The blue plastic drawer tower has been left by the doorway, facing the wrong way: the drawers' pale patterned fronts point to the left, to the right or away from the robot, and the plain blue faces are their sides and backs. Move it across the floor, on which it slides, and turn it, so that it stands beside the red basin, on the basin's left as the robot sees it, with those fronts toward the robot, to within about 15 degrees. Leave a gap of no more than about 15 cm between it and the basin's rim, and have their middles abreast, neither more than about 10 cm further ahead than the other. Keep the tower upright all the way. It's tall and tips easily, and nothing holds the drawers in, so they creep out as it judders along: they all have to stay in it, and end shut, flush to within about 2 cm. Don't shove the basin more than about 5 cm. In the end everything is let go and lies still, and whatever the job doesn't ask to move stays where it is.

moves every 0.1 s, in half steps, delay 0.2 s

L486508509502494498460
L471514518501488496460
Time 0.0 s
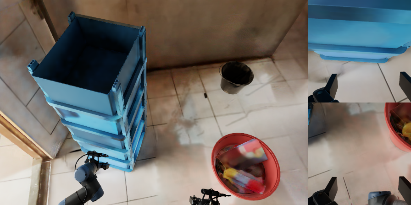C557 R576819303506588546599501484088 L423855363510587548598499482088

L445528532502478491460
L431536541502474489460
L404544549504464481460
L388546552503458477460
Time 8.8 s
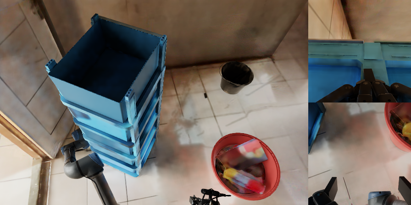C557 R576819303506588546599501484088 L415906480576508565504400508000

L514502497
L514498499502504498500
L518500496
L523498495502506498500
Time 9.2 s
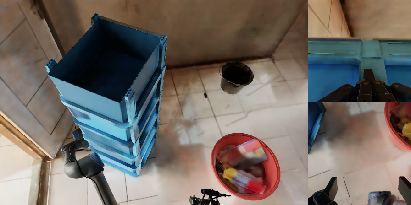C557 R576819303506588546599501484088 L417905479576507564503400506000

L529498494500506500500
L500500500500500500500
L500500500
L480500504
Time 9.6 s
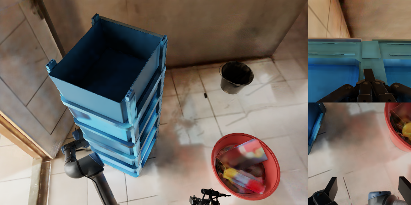C557 R576819303506588546599501484088 L418905479577506563503400506000

L489504504
L492506502
L500504500
hold
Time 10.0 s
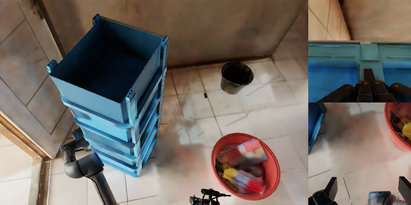C557 R576819303506588546599501484088 L416905480577506564503400506000

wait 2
L503506497
L507508492
L510506492
L511502494500502500500
L512496498
L512496498502504500500
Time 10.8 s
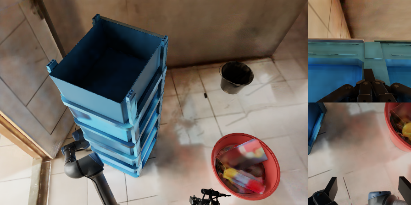C557 R576819303506588546599501484088 L417906479577506564502400506000

L514494497
L514496497
L518498496
L523496495500504500500
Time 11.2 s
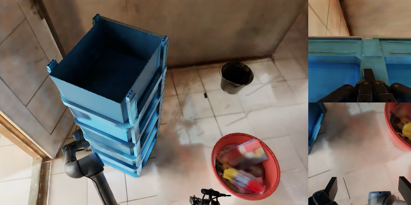C557 R576819303506588546599501484088 L418906478578505563502400505000

L529494494
L529492494502506500500
L531492493
L533492493
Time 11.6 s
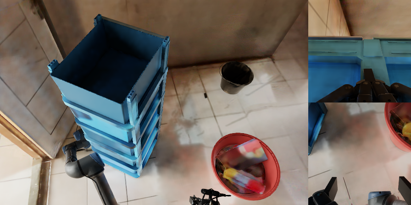C557 R576819303506588546599501484088 L421906478578505562502400506000

L535494493500504500500
L535492493
L535490493500506500500
L533492491
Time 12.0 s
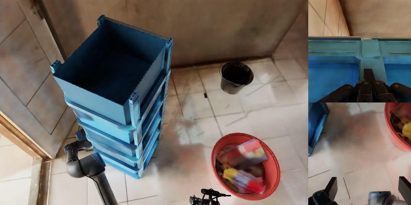C557 R576819303506588546599501484088 L425905477579505561502400505000

L535492491
L535490491500504500500
L535490491
L535490491500506500500
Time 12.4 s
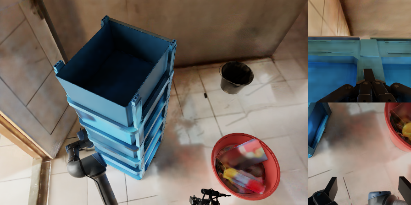C557 R576819303506588546599501484088 L430904476580505560502400506000

L535490491
L533490491
L535490491500504502500
L535490491
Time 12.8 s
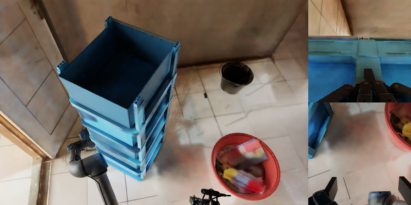C557 R576819303506588546599501484088 L434903475581505558502400506000

L533492491
L529492490500504500500
L523492493
L521494493
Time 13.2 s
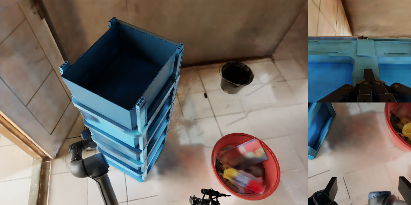C557 R576819303506588546599501484088 L438902474582506557503400506000

L510494498
L498496502
L497496503
hold
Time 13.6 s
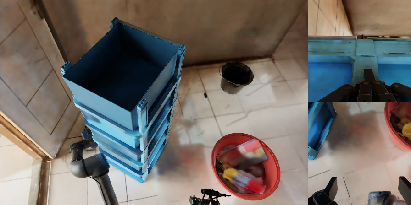C557 R576819303506588546599501484088 L440902473583506556503400506000

hold
hold
hold
R490502512500506500460 L482502492498494500500
R481504525500514500460 L466504485498488500500
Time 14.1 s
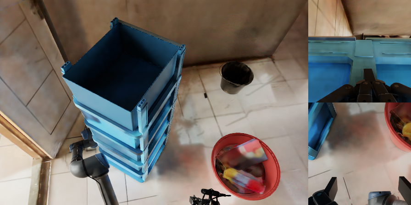C557 R576819303506588546599501484088 L440901473583506556503400506000

R469512558498524502460 L436504469498480500500
R466520579499530504460 L424502459498476500500
R467530613494532509460 L406504444498470500500
R468536627493532514460 L405502438500468500500
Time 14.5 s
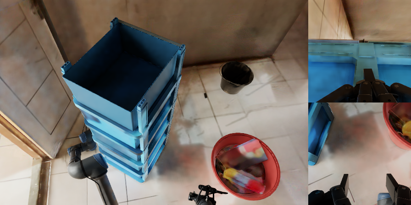C557 R572820310510589545597502474052 L432903470578507562503400508000

R471540643490528521463 L406504434500468500500
R471542643491524524478 L413502437500468500500
R475542644490516531492 L417502438500468502500
R477540644493514534500 L420502439500468502500
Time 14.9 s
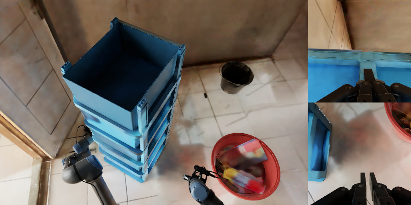C557 R565827336508592538588511454001 L413905457562508578501400509000

R481542643495508536500 L423502437500470500500
R484542645497508533500 L425502436502470500500
R490546645499504533500 L431500437502468500500
R494546644499504535500 L435500436502468500500
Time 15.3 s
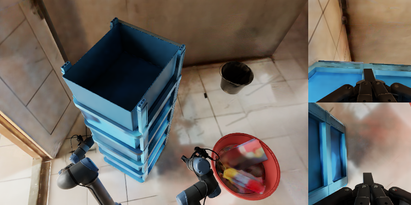C557 R561835363490593535581528448000 L399906445546508589499400509000

R498550644502502536500 L446500436500468498500
R498550644504500536500 L449500435502468500500
R498550644506500536500 L462500435502468500500
R498550644507498535500 L467498433502470500500
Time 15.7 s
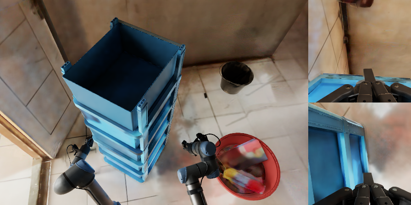C557 R561843386472589535573543447000 L389907435529507595497400508000

R497552642508496539500 L479498431502468498500
R497554642511494541500 L485498430502468498500
R499558641511492543500 L496500425502464498500
R499560639513490542500 L500500422500464498500
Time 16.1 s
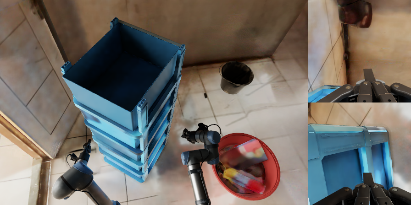C557 R560853415448576539559565451000 L384907421507506600494400506000

R496568634515488544500 L516498419500462498500
R491572631516486546500 L523496417502462498500
R473580622518482547500 L545494421502466498500
R457582615522478546500 L558496426501472496500
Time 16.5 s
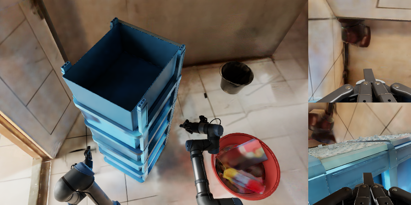C557 R559863437430558541544581460000 L385908408486506599491401505000

R434584586523476540500 L572498446501482496500
R425578563521476532500 L578496461505490497500
R427568530515478523500 L571498477506496499500
R436560516512482518500 L562500483
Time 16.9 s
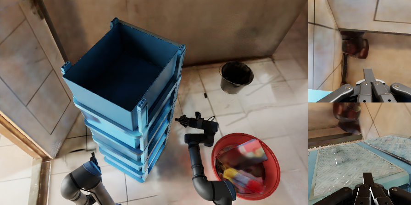C557 R551877457412531536524594477000 L395907396470506595488401503000

R456542503509488512500 L541500489
R467530501506492509500 L529500492502500498500
R485516499503496503500 L513500495
R494510499 L508500498
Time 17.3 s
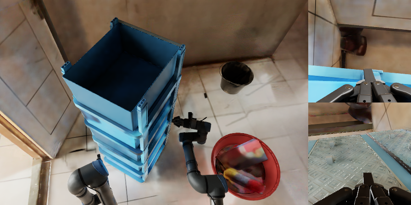C557 R540886460406518528515598487000 L405907393469504595488401500000

hold
hold
hold
hold
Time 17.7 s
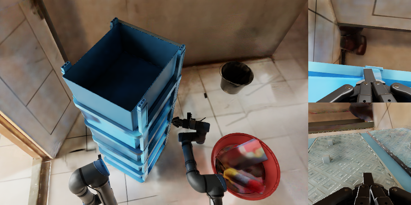C557 R539888459405517527514598488000 L407907393469504595487401500000

R500500498 L505498505
R499498494 L508496509500504500500
R498496490 L509496512
R493494487 L507496513
R493496487 L507498513
R494496489500498500500 L506498509500502500500
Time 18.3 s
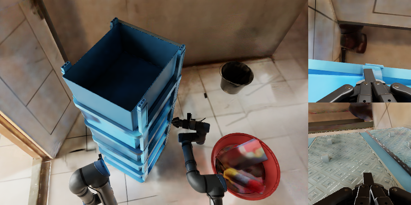C557 R539888458405517527514598487000 L408907395471504596487401500000

R496494491 L504498507
R496494491 L504498509
R498494488 L501498512
R499494488502500502500 L499498513500502500500
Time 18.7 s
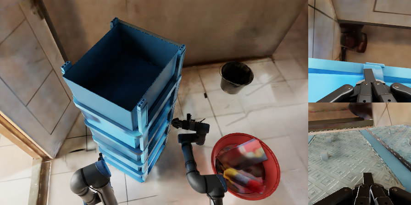C557 R538888456405517526514598487000 L408907397471504596487401501000

R499494488 L495496513
R501494485 L493496516500504500500
R500494482 L492496518
R502492479502500502500 L492496518
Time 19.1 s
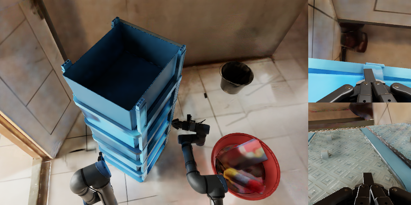C557 R538888455405517527514598488000 L407907399472505596487401501000

R501492477 L490496522498504500500
R501492475502502502500 L489494525
R500492471502504502500 L486494530498506500500
R500490469 L486494532
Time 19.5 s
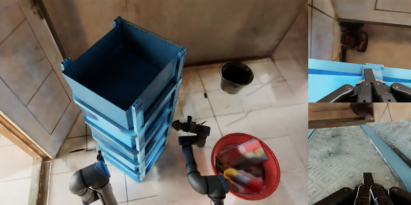C557 R539888451405516528513598488000 L405907403474506596487401502000

R500490469502504502500 L487494533500506498500
R497490468 L489494533498506498500
R497492468502506502500 L489494533498508498500
R495490468 L489494533498506500500
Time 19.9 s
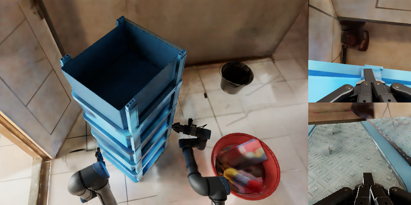C557 R540887446406515531512599489000 L402906409477507597486401504000

R495490468502506500500 L491494535498508498500
R495490468500506500500 L491494535498508498500
R493490467500508500500 L493494536498508498500
R493492469500508500500 L493494534498508500500
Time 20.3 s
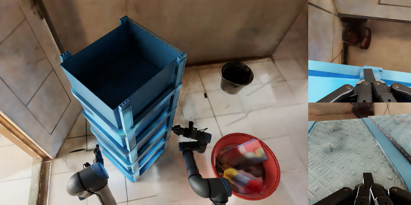C557 R540887442407515535512599489000 L400906414480509598485401506000

R493492469502508500500 L493494534498508500500
R493490469502508500500 L495494536498510498500
R491490467500508500500 L495494536498508498500
R491490467500508500500 L495494536498510498500
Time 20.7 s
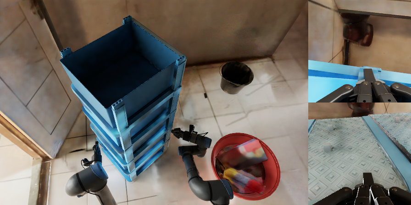C557 R540886436410515541511599488000 L398905421485511598485401508000

R489490468500508500500 L497494535498510498500
R489492470500508500500 L497494535498510498500
R489492468500510500500 L499494535498510498500
R489492468500510500500 L500494537498510498500
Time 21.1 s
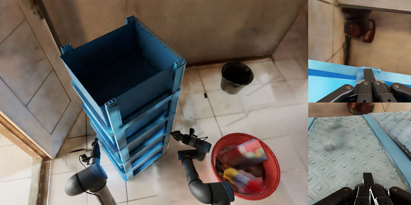C557 R539886431413516547511598487000 L397905428491513599484402511000

R487490468500512500500 L500494537498510498500
R487490470500510498500 L500496537498510498500
R487490470500512498500 L502496536498512498500
R487492470500512498500 L504498536498512498500
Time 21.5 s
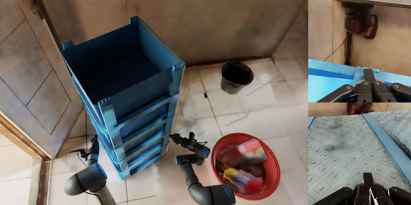C557 R538885426417517553510598485000 L396903434496514599484402514000

R485492468498512500500 L504498536496512499500
R485492468498512500500 L504498536496512499500
R485492468498512500500 L506498538495514497500
R486492470500512498500 L506496536497514497500
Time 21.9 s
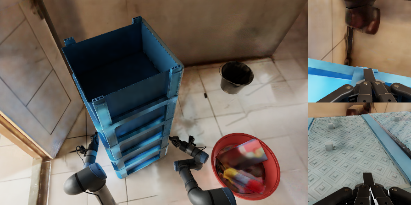C557 R537884421422519560510598483000 L396903441503517599484403517000

R484492473500510498500 L507498533497512497500
R484492475500510500500 L506498529498510498500
R485492479500508500500 L507498523498508498500
R488492484500506500500 L508500519500508498500
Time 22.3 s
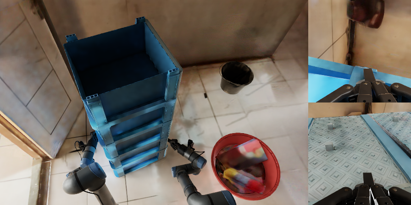C557 R535884417427520565510598481000 L396902446510518598484403520000

R498494492 L502500508
R506494499500502500500 L494502499500502500500
R506496501 L493500495
R504496501 L495500497
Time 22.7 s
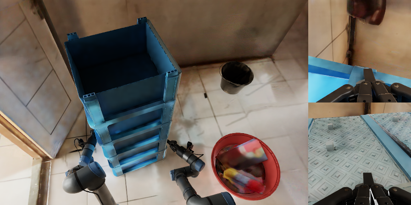C557 R535884415430520568509598480000 L396902449513519597484404521000

hold
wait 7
R500520510 L498520502
R498538519 L497540507
R497536517 L499536506
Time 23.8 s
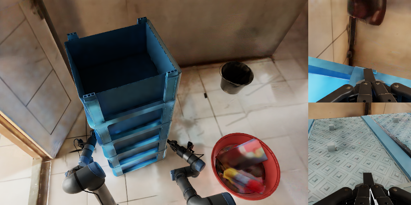C557 R535883415430520568509598481000 L396902449513519597484404521000

R497516507 L503518505
R496502499 L507502503
R491502498 L509502504
R491502496500502502500 L508502507500502502500
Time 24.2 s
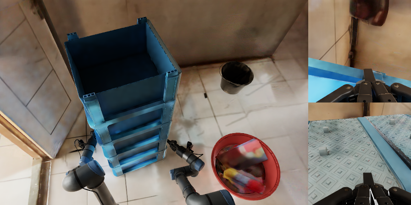C557 R535888417430520569509598481000 L396907450513519597484404521000

R492500493 L506502511502504502500
R494500491500504502500 L509502514502506502500
R494500489 L509502514502508500500
R491498488500506502500 L510502516502508500500
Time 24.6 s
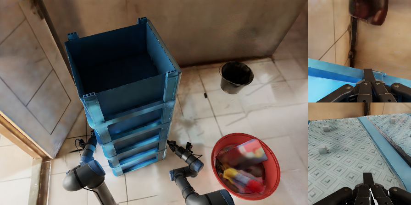C557 R534888416431519570508598481000 L396907451514518597485403520000

R489498486 L510502520502508500500
R486498484500506502500 L509502525502508500500
R486498483500506500500 L512502526502510500500
R485498479502508500500 L514502528502512502500
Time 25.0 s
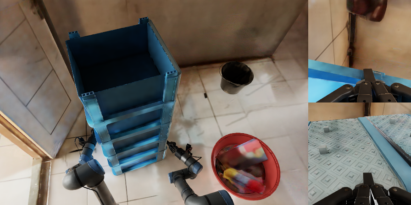C557 R534888414433519572507598481000 L397906454517517597486403519000

R485496477502508500500 L515502532502514502500
R482496475502508502500 L518502535502514500500
R480496474502508502500 L519502539502516500500
R478496474502508502500 L520502539502516500500
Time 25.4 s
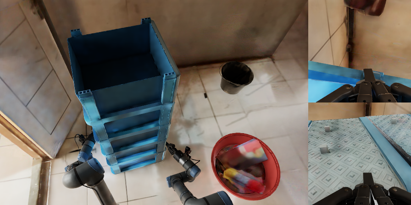C557 R532887411438518576506598481000 L398906459523515596488402518000

R478496474502508500500 L522502538502516500500
R478496474502508500500 L524502538502516500500
R478496474502508500500 L524502538502516500500
R476496474502508502500 L524502538502516500500
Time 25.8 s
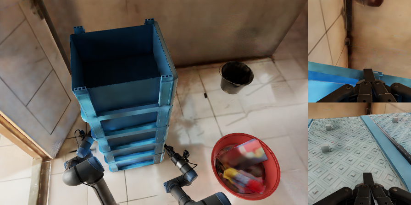C557 R530887406444517581505598482000 L400905467532513594490402517000

R477496476502508502500 L526502535502516500500
R477496476502506502500 L526502535502516500500
R477496476502506502500 L528502535502516500500
R477496476502506502500 L528502537502516500500
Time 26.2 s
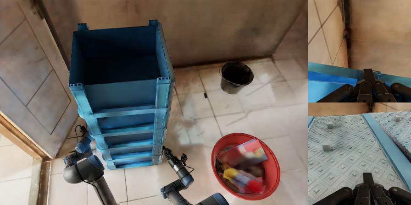C557 R527886403448516584503599483000 L403905473540512591492402517000

R475496477502508502500 L530502535502516500500
R475496477502506502500 L530502535502516500500
R473496477502506502500 L531502532502514500500
R475496479502506502500 L532502534500514500500
